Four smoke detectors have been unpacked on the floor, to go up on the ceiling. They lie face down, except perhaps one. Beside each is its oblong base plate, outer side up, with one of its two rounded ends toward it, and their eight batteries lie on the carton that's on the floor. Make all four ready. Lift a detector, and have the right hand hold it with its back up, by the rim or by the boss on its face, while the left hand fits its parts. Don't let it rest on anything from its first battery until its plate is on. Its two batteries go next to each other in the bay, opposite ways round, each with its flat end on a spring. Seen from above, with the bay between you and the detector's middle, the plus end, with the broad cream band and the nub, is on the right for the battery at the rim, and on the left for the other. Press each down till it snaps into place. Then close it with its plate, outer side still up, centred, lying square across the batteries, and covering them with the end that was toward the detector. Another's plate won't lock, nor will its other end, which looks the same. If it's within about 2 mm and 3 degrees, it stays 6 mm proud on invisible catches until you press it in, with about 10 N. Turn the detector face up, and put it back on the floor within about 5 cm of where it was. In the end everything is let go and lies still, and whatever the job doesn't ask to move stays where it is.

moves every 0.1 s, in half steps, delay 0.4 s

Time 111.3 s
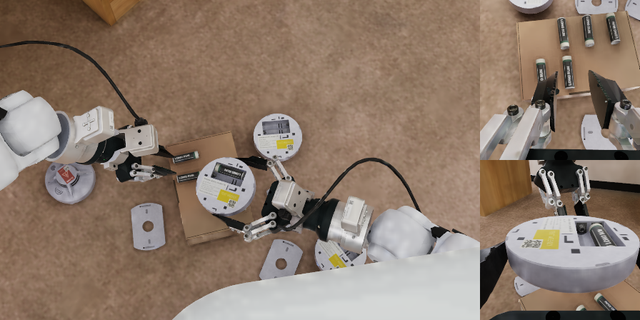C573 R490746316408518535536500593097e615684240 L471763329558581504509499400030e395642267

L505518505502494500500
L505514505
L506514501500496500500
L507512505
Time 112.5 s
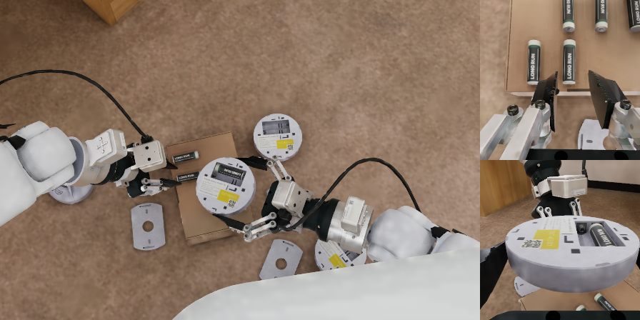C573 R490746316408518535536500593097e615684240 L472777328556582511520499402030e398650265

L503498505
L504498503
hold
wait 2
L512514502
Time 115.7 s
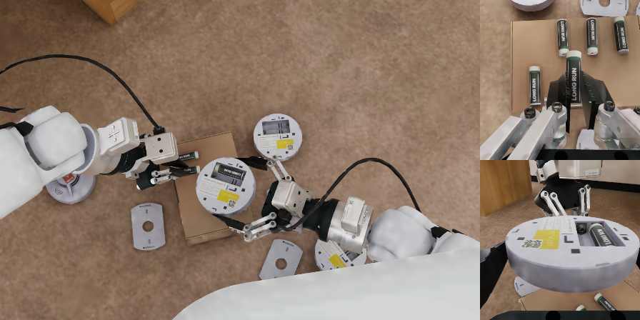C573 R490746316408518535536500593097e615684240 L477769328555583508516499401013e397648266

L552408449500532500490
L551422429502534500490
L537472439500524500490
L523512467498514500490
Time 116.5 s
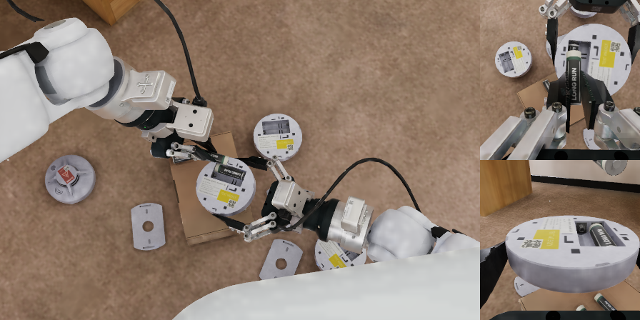C573 R490746316408518535536500593097e615684240 L491732322549586486471502404013e395630272

L509514491500504500490e506516503
L507514491500504500490
L509510491498504500490
L509508495
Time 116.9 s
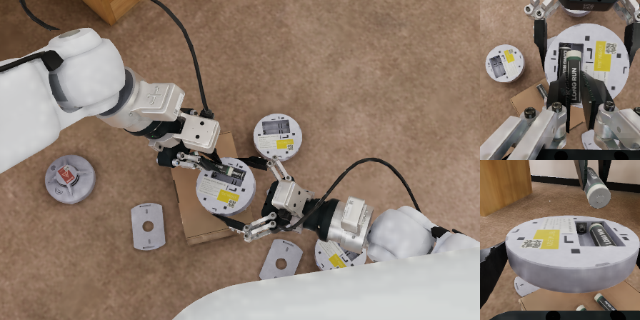C573 R490746316408518535536500593097e615684240 L492736320548586484467501406013e397632274

L507504497
L502502498
hold
hold
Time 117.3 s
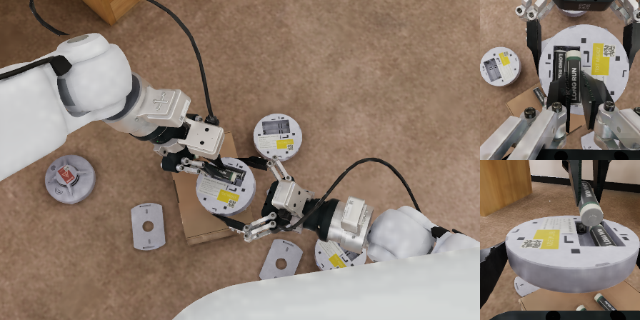C573 R490746316408518535536500593097e615684240 L493738318548586483465501406013e398634274

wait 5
L502508498500502498490
L505514497499502496490
L505518497
L504516499
L506510499
L504506499
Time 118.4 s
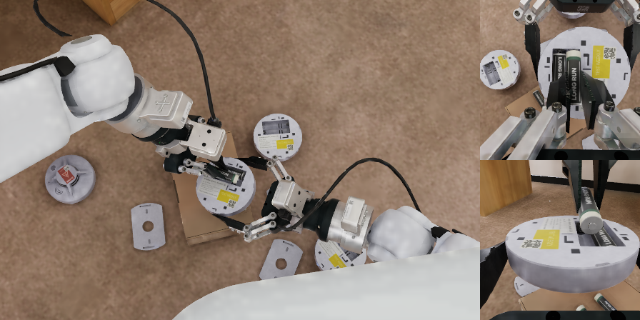C573 R490746316408518535536500593097e615684240 L495739318549586482464501407013e399635275

L502504500500500500514
L500502500500500500508
L500500500500500500505
hold
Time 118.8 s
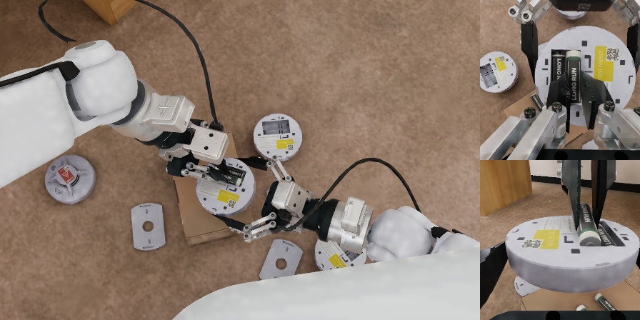C573 R490746316408518535536500593097e615684240 L495742317549585481464500407013e400636275

hold
hold
hold
hold
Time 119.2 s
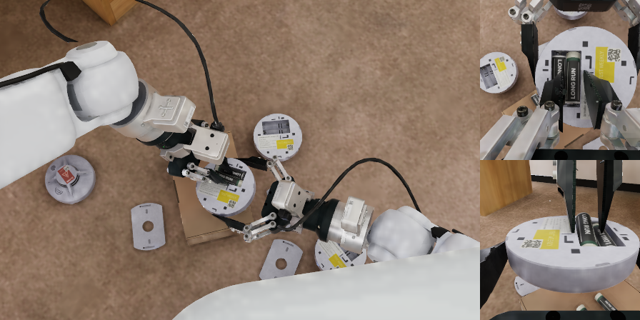C573 R490746316408518535536500593097e616684240 L496742317549585481464500407021e400637275

L491494503496500487500
L483486506490500474500
L476494513488496472488
L488500514488496472488
L495512505492498485492
L497520508
L503510505
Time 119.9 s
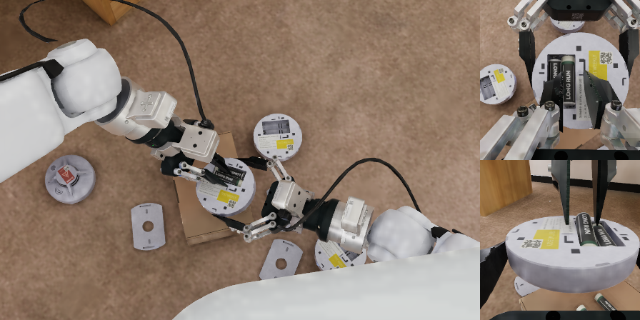C573 R490746316408518535536500593097e616684240 L495740316559577476462501407019e399639274

L500512498
L499516496
L499516494
R498496502 L499518494e501516492
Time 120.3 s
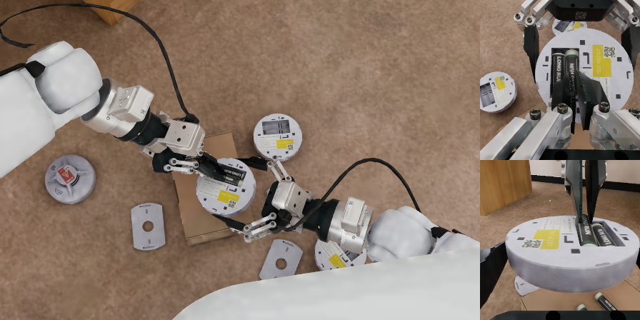C573 R491746316408518535536500593097e616684240 L494741318567570474463500407008e400643273

R497494504 L499522494e503518492
R495492503 L497524491
R495490503 L495518491
R495492503 L497512493
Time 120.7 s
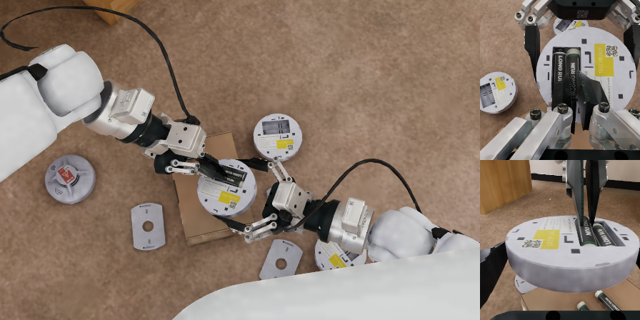C573 R491747316408519535536500593097e616684240 L495743318567569474464501407008e401644273

R495492503 L497512493
R496494501 L497512493
R496494501 L495510493
R496494501 L495510491
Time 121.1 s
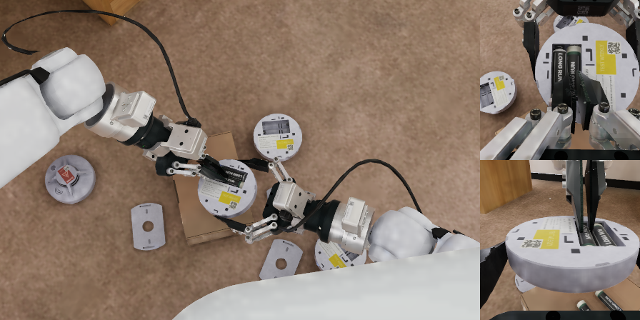C573 R491747316408519535536500593097e616684240 L495745318567569475464501407008e401645272

R498494502 L497512491
R498494502 L497512493
R498494502 L488468496
R498494502 L480424499
R504506503 L472444512499486506540
R515528496497500495490 L470488526501470510540
R511528492 L462514523498464512540
R507518493 L462518525499464510535
R503510492 L464520525499464508523e478510460
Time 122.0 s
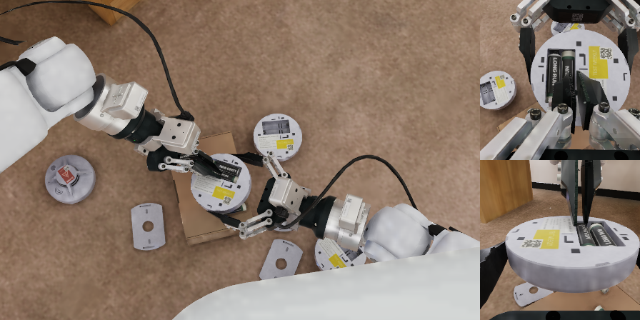C573 R489742317408515535535499594097e615684241 L492738317566570474464499407008e398642271

R503506494 L464518527497464508512e480512461
R501504496 L462520525497464508500
L462522525497462506500
L460530510495462505500
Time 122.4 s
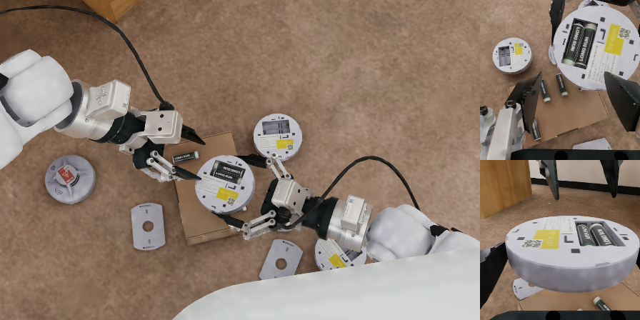C573 R490745317408517535536500593097e615684241 L484739324564576492491497400064e392639263

L461532504495462505500
L465534493493464503500
L468534483493464503500
L471536476493462505500
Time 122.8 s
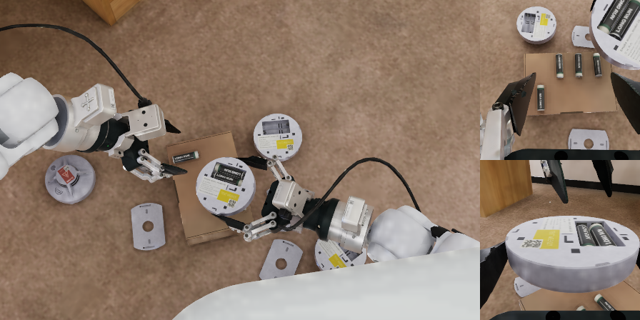C573 R490746316408517535536500593097e615684240 L477744329561579506516495401071e388641257

L478534468491464503500
L483532463490464502500
L481532463489464504500e494518457
L485530463491464505500e496518461
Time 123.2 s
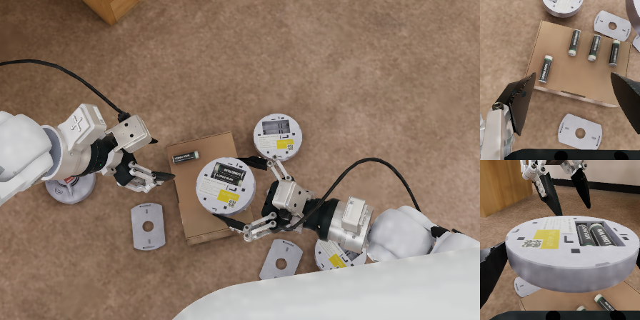C573 R490746316408517535535500594097e615684240 L468753328553582520546492412071e385643248

L485528465491464505500
L485530463489466506500
L483530465489466506500
L487532468489464506500
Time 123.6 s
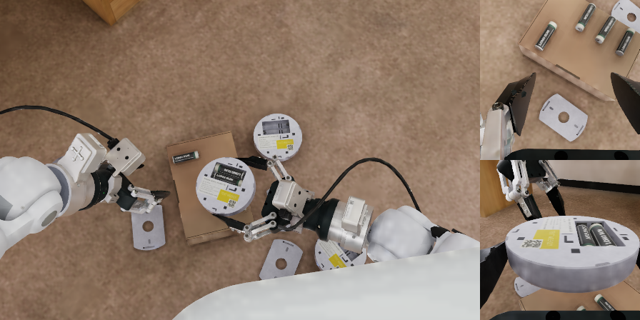C573 R490746316408517535535500594097e615684240 L464760321544586527569488428071e384646240

L486534470489464506500
L494536475489466506500
L493538481491466509500
L494540485491464509500
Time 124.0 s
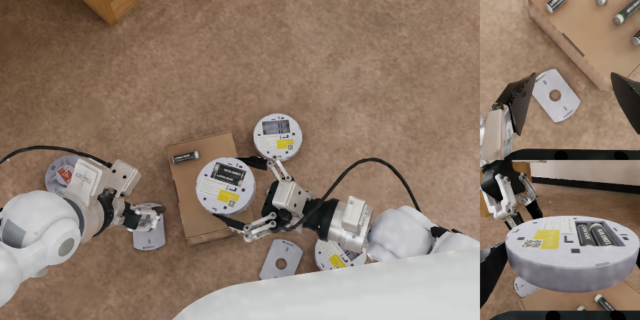C573 R490746316408517535535500594097e615684240 L460767314531590531586487450071e384650236

L492544487491464509500
L493544495493466509500
L494540497495470509500
L496528499497478508500
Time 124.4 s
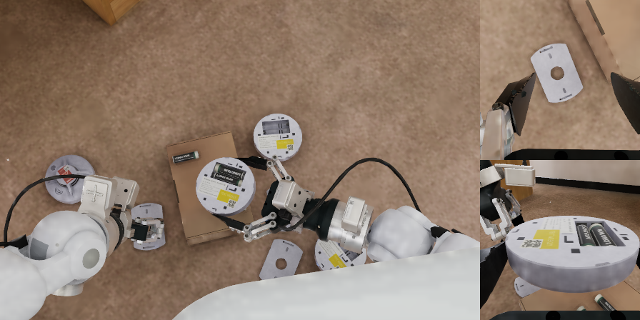C573 R490746316408517535535500594097e615684240 L457775308517594530596490475071e387656235

L498524502497484504500
L497522506497488504500
L495520505499490504500
L497516504500492502500
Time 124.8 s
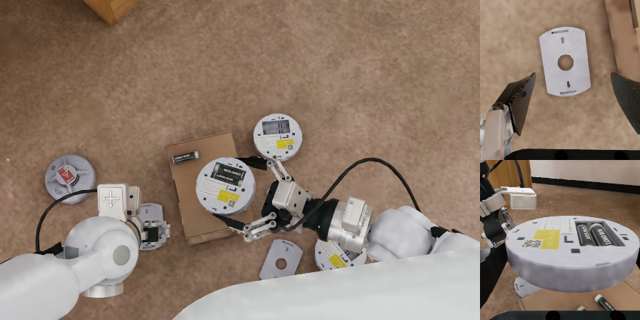C573 R490746316408517535535500594097e615684240 L456784306504596528600496498071e393665236

L496514501500492502500
L497514504500492502500
L500514502500492502500
L497512504500494502500
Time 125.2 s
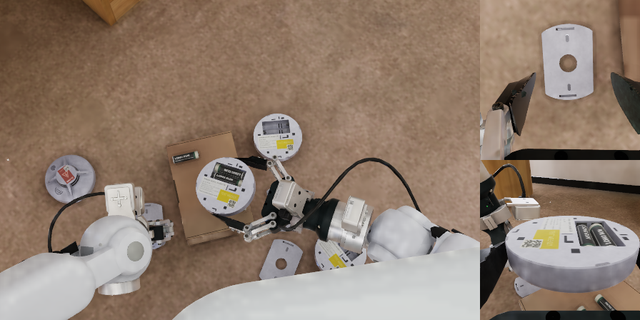C573 R490746316408517535535500594097e615684240 L456787307500596527600498506071e396669237

L497506504
L495500503
hold
hold
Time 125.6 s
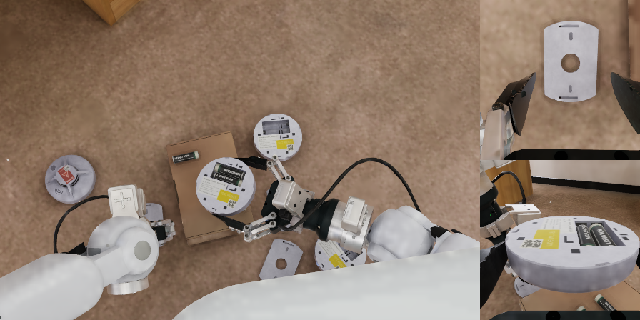C573 R490746316408517535535500594097e615684240 L456791307497596526599500511071e399671238

L497516508
L498532512
L496538512
L495538507
L495526505
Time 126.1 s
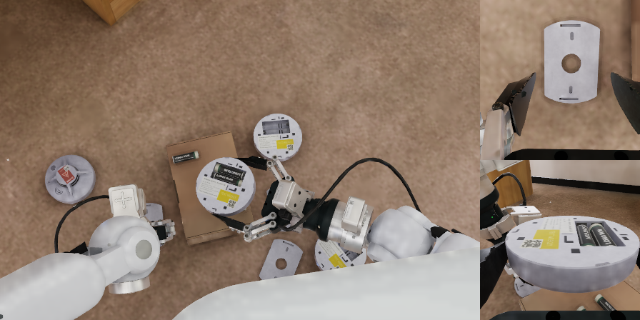C573 R490746316408517535535500594097e615684240 L456791307497597526599500512071e399672238

L498516502
L498506500500498500460
L500502500500498500460
L500502500500500500460
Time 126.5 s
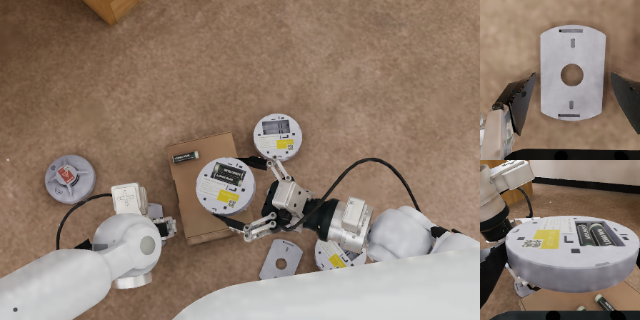C573 R490746316408517535535500594097e615684240 L455798309497596526599500512071e403675240

L500502500500500500460
L500502500500500500460
L500500500500500500460
hold
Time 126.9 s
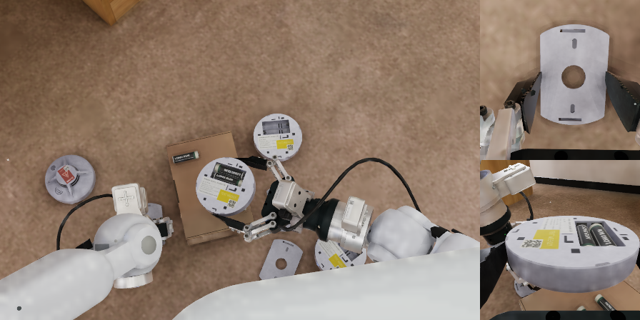C573 R490746316408517535535500594097e615684240 L455799309497597526599500513060e403675240

hold
L500454500
L500406500
L503424509
L509470507e496498489
L503498496e503506490
